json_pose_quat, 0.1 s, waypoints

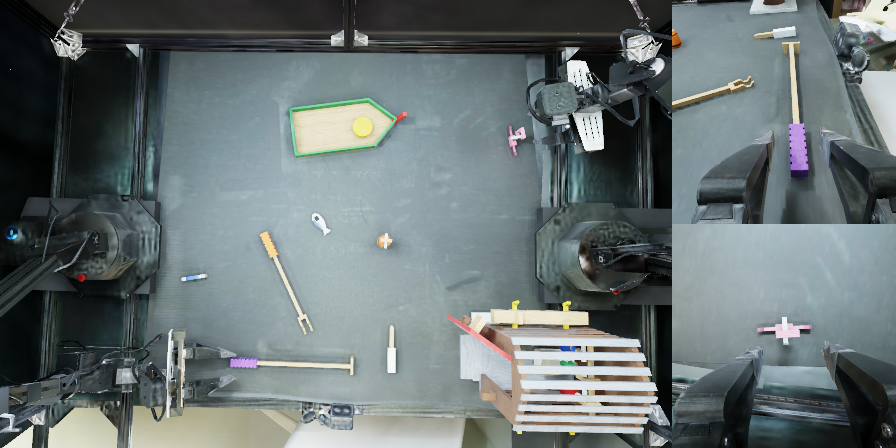R 238 -350 87, -7 42 -90, 99 17 1, 46. L -224 215 47, 1 -97 -25, -100 -1 -1, 35. Camera -6 -1 870, 7 2 -100, 2 -100 -2
{"right": {"position": [0.238, -0.350, 0.087], "rotation": [0.166, -0.628, -0.747, -0.143], "gripper": 0.046}, "left": {"position": [-0.224, 0.215, 0.047], "rotation": [0.430, 0.559, -0.558, 0.438], "gripper": 0.035}}

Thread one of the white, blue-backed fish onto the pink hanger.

{"right": {"position": [0.236, -0.345, 0.077], "rotation": [0.166, -0.625, -0.751, -0.138], "gripper": 0.045}, "left": {"position": [-0.224, 0.214, 0.047], "rotation": [0.429, 0.555, -0.562, 0.438], "gripper": 0.036}}
